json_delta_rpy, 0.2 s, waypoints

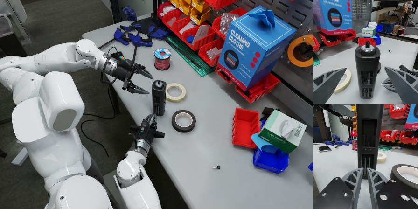R 358 80 59, 72 68 -14, 68 -73 0, 6. L 383 158 173, 65 -68 -35, -72 -69 0, 74. Camera 117 -376 830, 30 52 -80, 87 -49 0

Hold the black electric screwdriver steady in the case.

{"right": {"position": {"x": 9.9, "y": 9.2, "z": -3.0}, "rotation": {"roll": 0.4, "pitch": -0.3, "yaw": -0.5}, "grip": 0.07}, "left": {"position": {"x": 20.1, "y": -25.3, "z": -4.6}, "rotation": {"roll": 0.0, "pitch": -0.2, "yaw": -0.6}}}
